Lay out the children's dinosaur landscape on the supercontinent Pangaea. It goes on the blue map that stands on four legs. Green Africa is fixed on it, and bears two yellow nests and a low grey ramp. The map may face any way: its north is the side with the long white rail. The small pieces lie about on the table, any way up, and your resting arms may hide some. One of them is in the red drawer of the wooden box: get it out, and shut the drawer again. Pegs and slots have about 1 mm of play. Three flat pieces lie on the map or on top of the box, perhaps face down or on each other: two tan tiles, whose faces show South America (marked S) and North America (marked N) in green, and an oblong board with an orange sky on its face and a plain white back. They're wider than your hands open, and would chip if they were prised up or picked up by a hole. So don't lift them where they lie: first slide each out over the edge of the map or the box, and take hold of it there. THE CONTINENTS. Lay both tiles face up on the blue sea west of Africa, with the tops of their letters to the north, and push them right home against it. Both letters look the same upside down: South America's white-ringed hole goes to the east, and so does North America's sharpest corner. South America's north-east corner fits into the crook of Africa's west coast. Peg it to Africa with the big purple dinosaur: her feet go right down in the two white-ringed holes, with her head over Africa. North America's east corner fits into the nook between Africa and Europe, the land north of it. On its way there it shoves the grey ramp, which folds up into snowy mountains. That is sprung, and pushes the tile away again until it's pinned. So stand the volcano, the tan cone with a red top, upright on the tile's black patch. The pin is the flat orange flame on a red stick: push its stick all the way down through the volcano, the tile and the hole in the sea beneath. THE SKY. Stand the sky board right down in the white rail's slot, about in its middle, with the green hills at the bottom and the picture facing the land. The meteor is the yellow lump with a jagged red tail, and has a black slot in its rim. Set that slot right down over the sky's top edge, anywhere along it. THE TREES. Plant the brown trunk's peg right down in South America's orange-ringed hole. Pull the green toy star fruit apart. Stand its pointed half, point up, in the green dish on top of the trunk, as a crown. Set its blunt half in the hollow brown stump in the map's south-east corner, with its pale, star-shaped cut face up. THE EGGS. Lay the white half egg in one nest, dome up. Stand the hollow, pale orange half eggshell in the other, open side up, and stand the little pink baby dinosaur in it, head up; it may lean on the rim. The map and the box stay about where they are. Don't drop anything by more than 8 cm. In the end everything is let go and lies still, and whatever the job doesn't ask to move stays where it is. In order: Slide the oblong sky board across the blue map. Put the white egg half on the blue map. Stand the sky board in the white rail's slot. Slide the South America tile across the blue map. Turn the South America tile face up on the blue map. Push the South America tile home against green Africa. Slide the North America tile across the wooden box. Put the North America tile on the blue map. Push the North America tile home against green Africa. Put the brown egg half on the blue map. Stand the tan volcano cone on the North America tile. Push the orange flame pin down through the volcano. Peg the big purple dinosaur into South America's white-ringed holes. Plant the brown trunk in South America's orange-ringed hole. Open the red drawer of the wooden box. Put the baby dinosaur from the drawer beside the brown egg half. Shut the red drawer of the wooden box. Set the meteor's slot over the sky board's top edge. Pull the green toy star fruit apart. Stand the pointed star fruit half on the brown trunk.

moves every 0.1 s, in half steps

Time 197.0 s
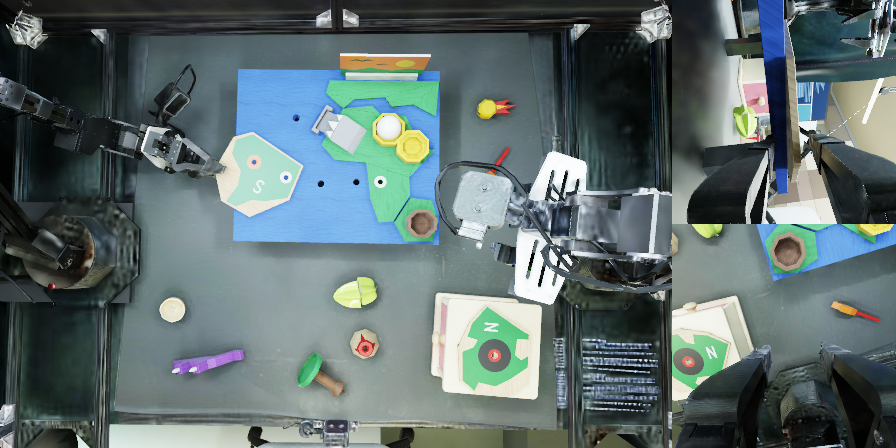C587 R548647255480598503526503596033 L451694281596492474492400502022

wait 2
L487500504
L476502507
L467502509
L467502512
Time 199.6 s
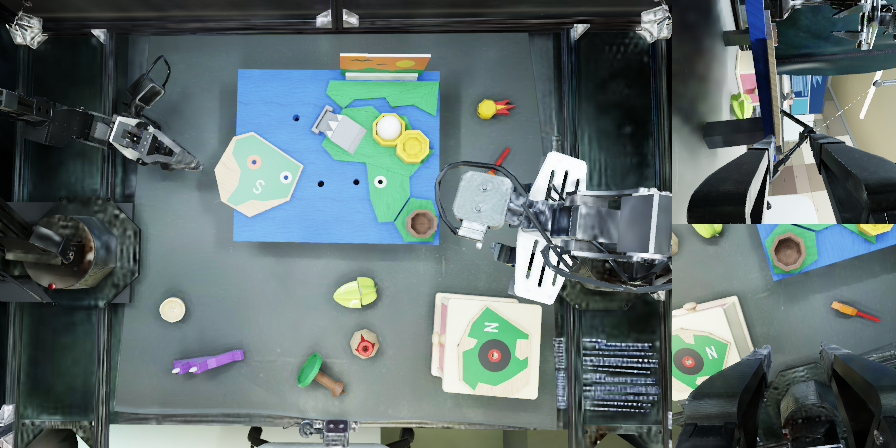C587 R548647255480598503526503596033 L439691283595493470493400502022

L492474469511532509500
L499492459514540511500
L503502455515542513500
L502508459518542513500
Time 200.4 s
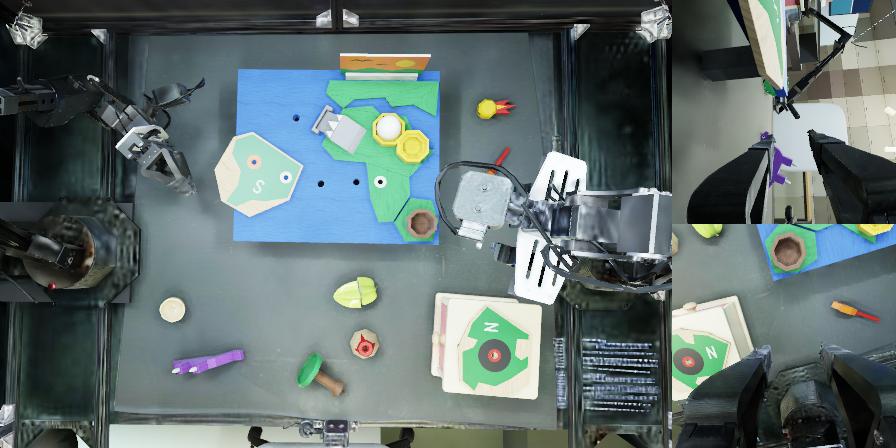C587 R548647255480598503526503596033 L437691272573513433504401485022

L496516476522538514505
L496516482525536514505
L496516484525536514500
L497514489527536513500
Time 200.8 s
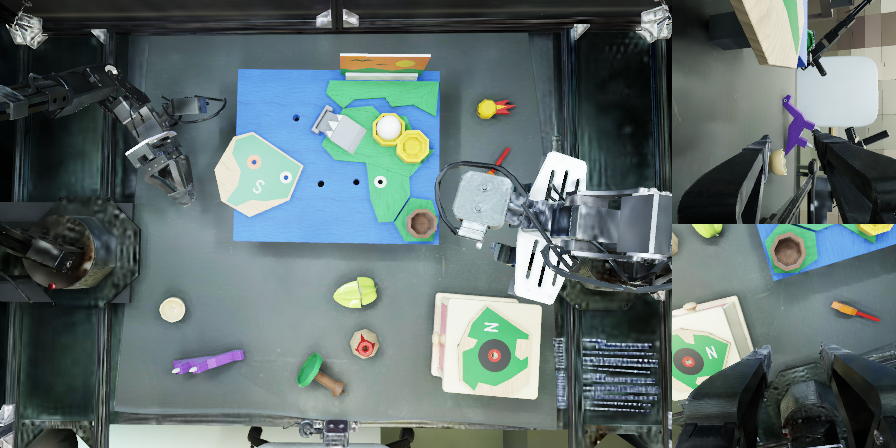C587 R548647255480598503526503596033 L435695268552530420508405469028

L496514493528536515500
L499512499530534513500
L500512503531534512500
L501510507532532510505
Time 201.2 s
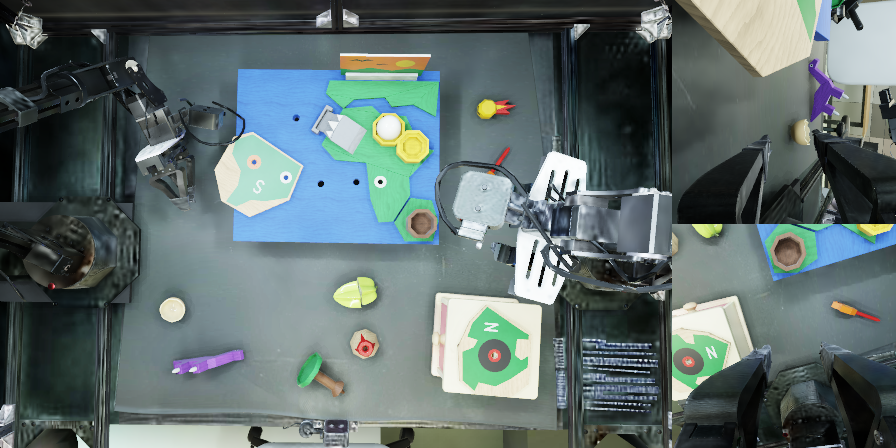C587 R548647255480598503526503596033 L434697267532547418507412453029

L504510510534532509505
L508508514535532508505
L511504517535532508500
L514500520537530506500
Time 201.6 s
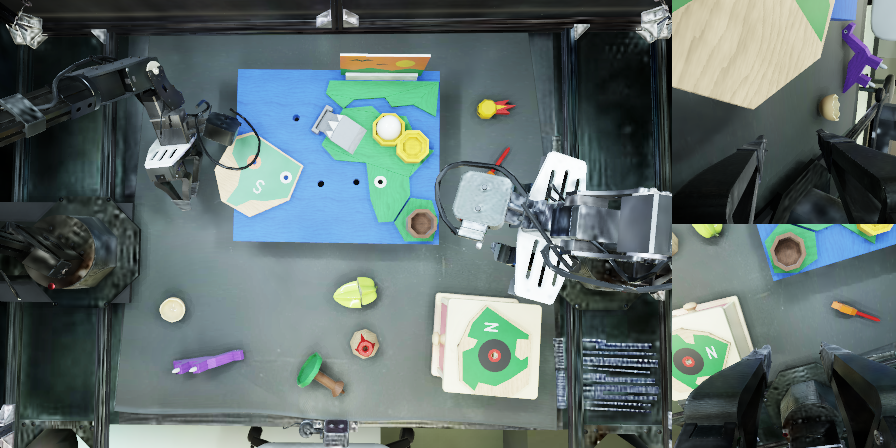C587 R548647255480598503526503596033 L434699268515561422501421438034

L517498523537528503500
L522496526538528502500
L525492529538528502500
L531488529540528501500
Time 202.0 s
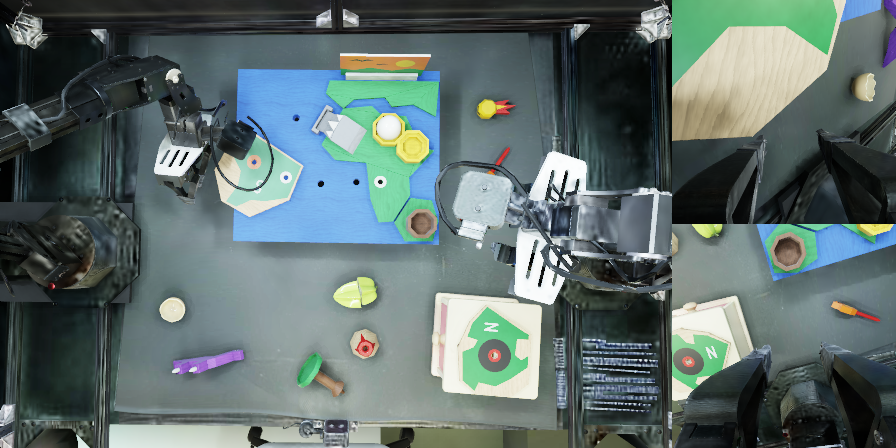C587 R548647255480598503526503596033 L435699272499576435491435424035

L535484530541526496500
L541478530541524493500
L545474532541524493500
L549470530543524492500
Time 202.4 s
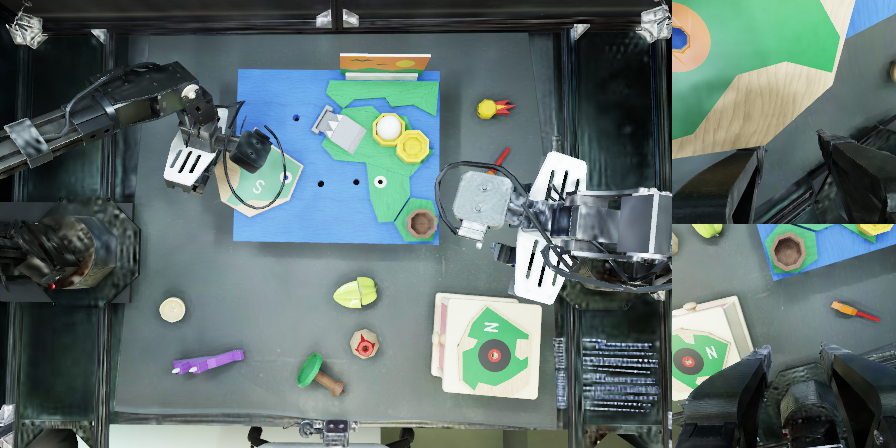C587 R548647255480598503526503596033 L440696277489590457476456414035

L553466532543524489500
L559460529543522486500
L562454526543522484500
L568452524541522482500
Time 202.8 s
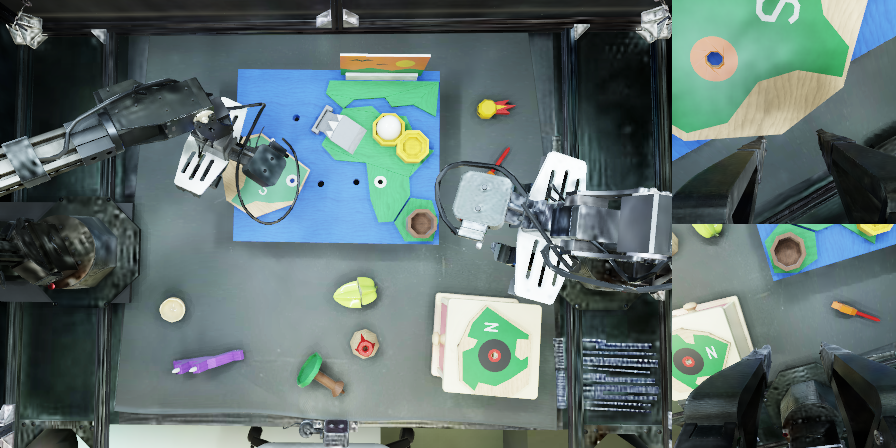C587 R548647255480598503526503596033 L447692281488597478463475410035

L572448519541520479500
L558466513530514482500
L541482508520508486500
L530496505511504489500
